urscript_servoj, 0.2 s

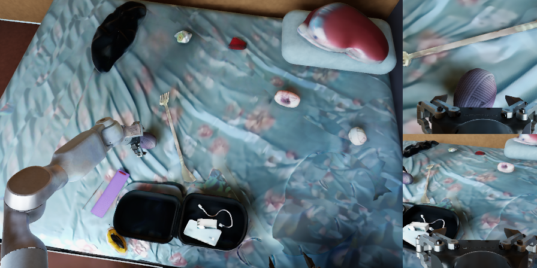R joints -114 77 71 137 20 -33 -38, 292 -316 246, 77 24 -59, 28 -96 -3, 103. L joints -12 -61 76 -43 -36 12 34, 697 247 44, 37 -21 -91, -91 -27 -31, 103. Camera 141 -80 1251, 46 7 -89, 15 -99 0
servoj([-1.9841, 1.3428, 1.2364, 2.3857, 0.3452, -0.5693, -0.6643]) # right
rq_move(0) # right
servoj([-0.2103, -1.0588, 1.3351, -0.7419, -0.6224, 0.2068, 0.5911]) # left
rq_move(1) # left

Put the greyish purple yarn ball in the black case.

servoj([-0.2102, -1.0604, 1.3336, -0.7397, -0.6227, 0.2042, 0.5927]) # left
rq_move(10) # left
